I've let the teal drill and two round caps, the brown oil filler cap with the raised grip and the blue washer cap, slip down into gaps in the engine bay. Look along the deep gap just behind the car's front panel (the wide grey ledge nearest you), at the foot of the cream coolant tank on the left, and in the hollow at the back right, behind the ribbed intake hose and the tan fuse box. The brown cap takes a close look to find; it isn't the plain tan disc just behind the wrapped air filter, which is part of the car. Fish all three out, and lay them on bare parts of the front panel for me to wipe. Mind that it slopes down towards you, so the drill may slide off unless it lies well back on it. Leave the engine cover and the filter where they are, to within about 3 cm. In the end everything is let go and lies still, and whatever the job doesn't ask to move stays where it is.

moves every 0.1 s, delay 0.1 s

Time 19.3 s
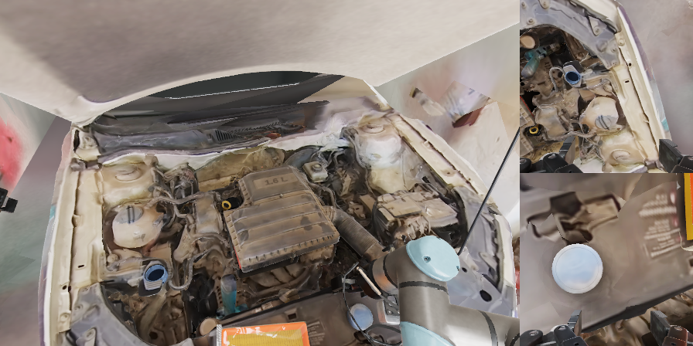C539 R554680350473594522404475489074 L384594337503588548400502503088

R437497554473454511500
R442509543477461509500
R447520533481468508500
R458526519487478505500
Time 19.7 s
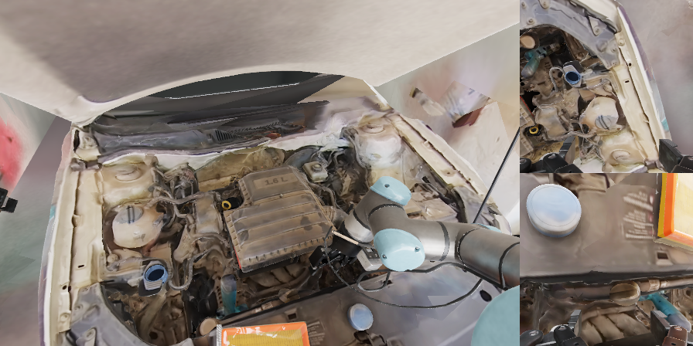C539 R540680362463592490415462463074 L384594337503588548400502503088

R469529510492486503500
R480523504495492502500
R488516502498496501500
R494509501
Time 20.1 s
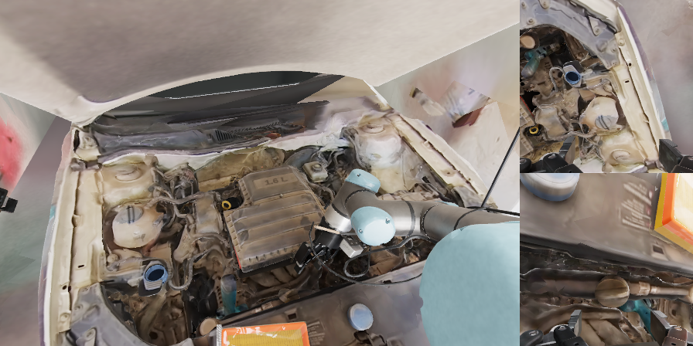C539 R532686364462590479421457456074 L384594337503588548400502503088

R497505501
R499502502
R500502502
hold
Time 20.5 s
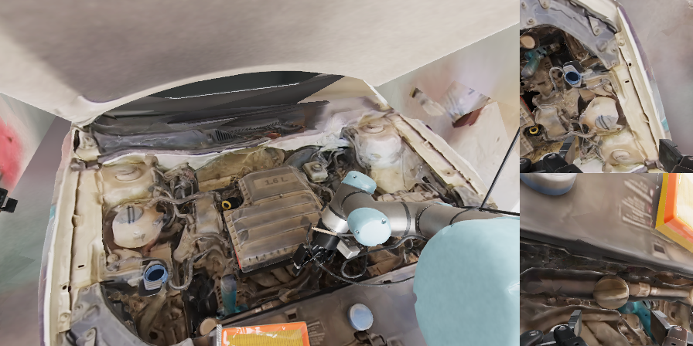C539 R532687364462590478422456456074 L384594337503588548400502503088

hold
hold
hold
hold
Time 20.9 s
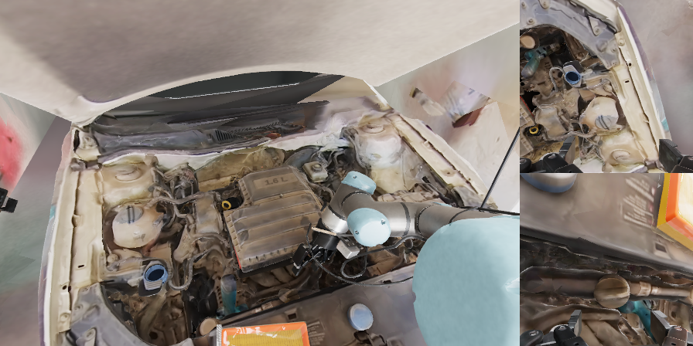C539 R532687364462590479422456456074 L384594337503588548400502503088

hold
R499505499499498503500
R497511498499495505500
R492525495498490510500
R488538492498486513500
R483546489498487512500
R480550487499490510500
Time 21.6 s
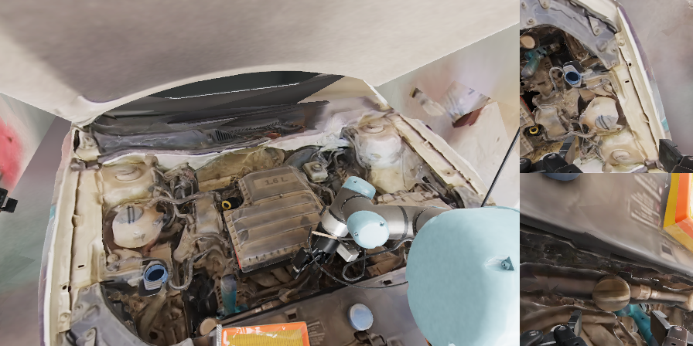C539 R530693363457586474430450450074 L384594337503588548400502503088

R480544487499494506500
R481538487499496503500
R484530488
R487524490
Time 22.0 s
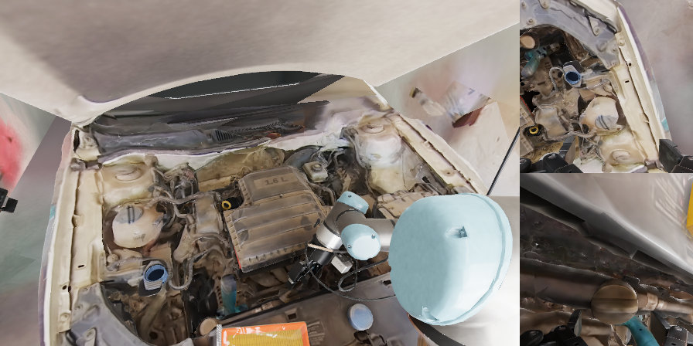C539 R525704361454584471435446447074 L384594337503588548400502503088

R491516492
R494511494
R496506496500500500460
R497503497500500500460
